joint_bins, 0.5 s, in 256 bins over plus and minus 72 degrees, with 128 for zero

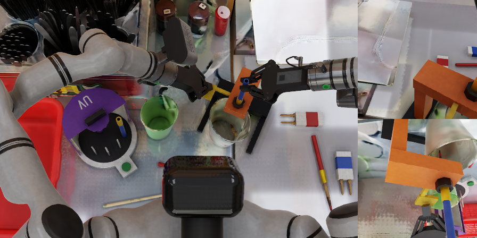R joints 25 69 -90 -91 -61 -77 -63, 331 -105 303, 12 84 -53, -99 14 0, 11. L joints -63 -76 135 84 74 48 -148, 368 -32 202, 9 -64 -76, -99 -14 0, 0. Camera -62 38 1220, 33 0 -95, -1 -100 0

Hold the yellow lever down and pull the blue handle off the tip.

127 129 127 128 127 129 126 0 128 128 128 128 128 128 128 0
